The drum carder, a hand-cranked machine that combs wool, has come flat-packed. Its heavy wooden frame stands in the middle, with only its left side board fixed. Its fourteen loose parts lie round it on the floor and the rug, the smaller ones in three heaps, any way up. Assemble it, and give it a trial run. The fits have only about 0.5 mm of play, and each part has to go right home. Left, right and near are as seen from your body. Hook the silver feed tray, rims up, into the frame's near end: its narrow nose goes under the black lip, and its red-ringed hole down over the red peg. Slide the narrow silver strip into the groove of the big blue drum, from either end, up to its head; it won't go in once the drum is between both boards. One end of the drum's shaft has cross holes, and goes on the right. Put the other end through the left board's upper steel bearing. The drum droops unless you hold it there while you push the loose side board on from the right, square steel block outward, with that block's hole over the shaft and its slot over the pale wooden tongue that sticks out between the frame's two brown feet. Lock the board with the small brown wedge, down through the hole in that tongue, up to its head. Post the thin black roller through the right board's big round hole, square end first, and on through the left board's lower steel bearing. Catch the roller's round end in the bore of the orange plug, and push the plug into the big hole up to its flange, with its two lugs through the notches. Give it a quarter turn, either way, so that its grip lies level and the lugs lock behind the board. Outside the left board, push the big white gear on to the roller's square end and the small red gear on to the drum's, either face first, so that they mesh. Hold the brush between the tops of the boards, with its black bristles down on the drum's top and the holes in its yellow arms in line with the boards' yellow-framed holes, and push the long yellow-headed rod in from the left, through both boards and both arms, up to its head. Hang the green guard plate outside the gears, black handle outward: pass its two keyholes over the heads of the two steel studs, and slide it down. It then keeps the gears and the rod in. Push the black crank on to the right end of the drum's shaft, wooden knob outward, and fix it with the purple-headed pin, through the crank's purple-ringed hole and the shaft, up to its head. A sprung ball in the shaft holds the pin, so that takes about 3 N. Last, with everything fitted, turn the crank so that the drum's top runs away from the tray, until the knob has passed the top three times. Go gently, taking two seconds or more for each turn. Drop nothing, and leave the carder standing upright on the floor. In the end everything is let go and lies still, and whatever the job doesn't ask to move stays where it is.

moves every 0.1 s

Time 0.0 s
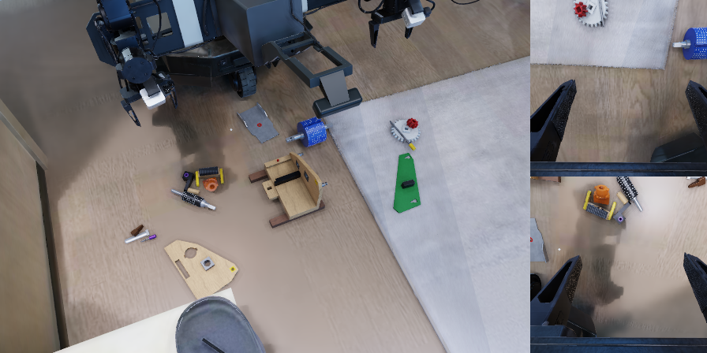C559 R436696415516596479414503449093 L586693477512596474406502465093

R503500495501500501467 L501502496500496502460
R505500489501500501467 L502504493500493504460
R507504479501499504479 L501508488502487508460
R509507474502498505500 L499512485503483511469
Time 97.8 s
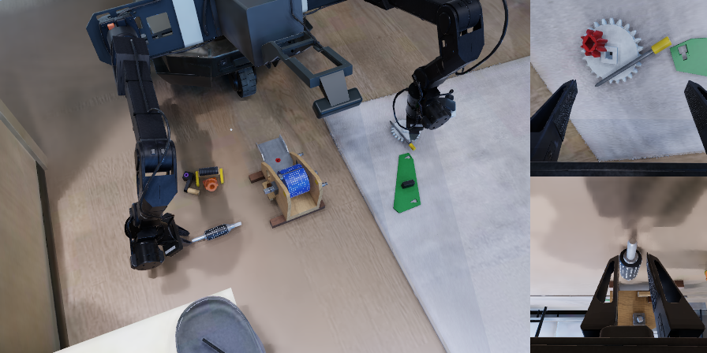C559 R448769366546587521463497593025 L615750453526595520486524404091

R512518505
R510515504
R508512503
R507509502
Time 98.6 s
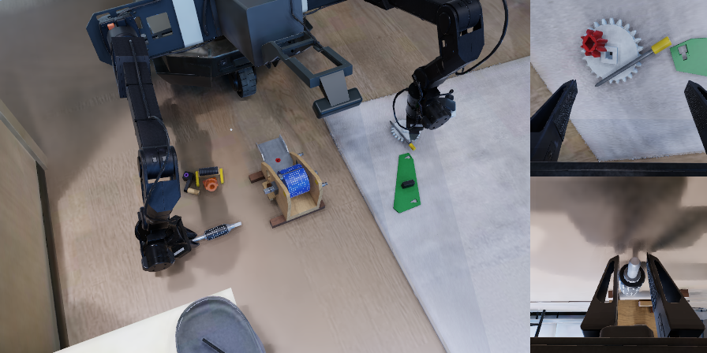C559 R451776367546586521463497593025 L615750453526595520486524404091

R501500500500499500475
R501500501500499500475
R501500500500500500488
R501500500500500500491
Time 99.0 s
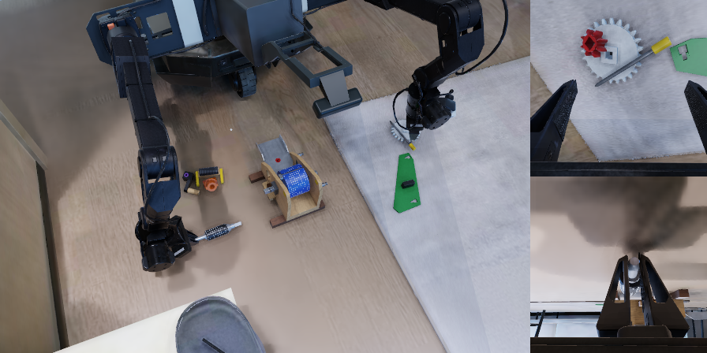C559 R452776367546586521463497593010 L615750453526595520486524404091

R501500501500500500491
R500500501500499500491
R500500500
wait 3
R500492500
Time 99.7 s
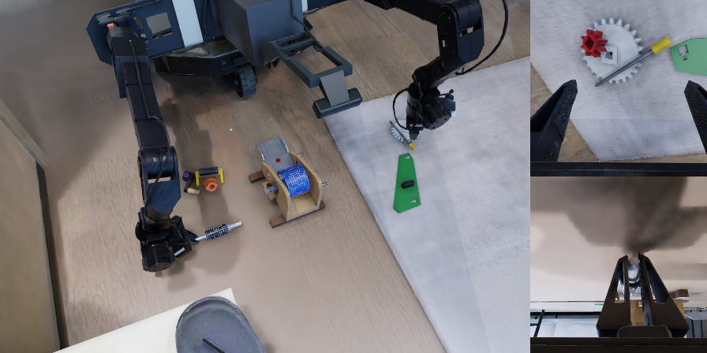C559 R452776367546586522462497592010 L615750453526595520486524404091

R500483500
R502472503
R504465504501501500491
R514472523505501502491
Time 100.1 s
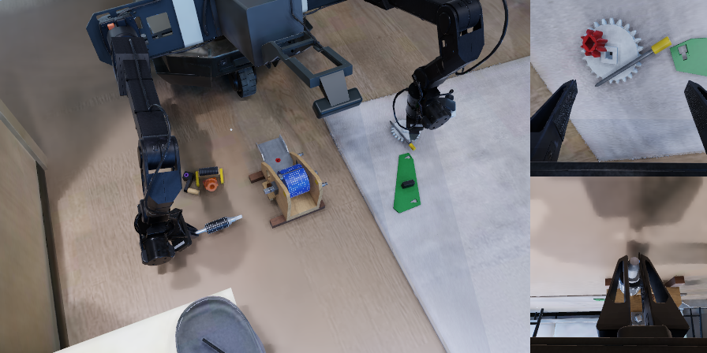C559 R453767370544587523462495592010 L615750453526595520486524404091

R524482539509501504491
R530491551511501504491
R528494550511501504491
R522493542509500503491
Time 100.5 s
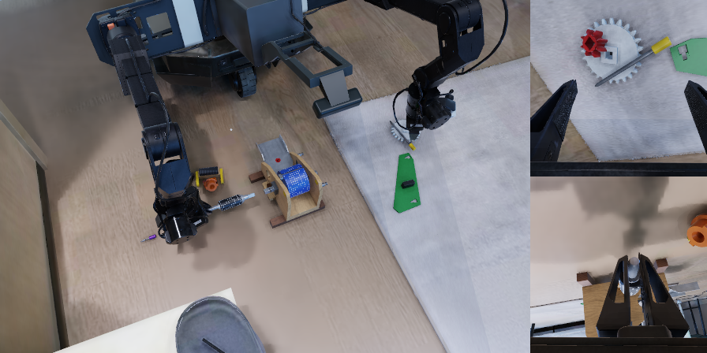C559 R462764387538586534464480591010 L615750453526595520486524404091

R518491534507499502491
R512491523504499501491
R508492516503500501491
R503495507
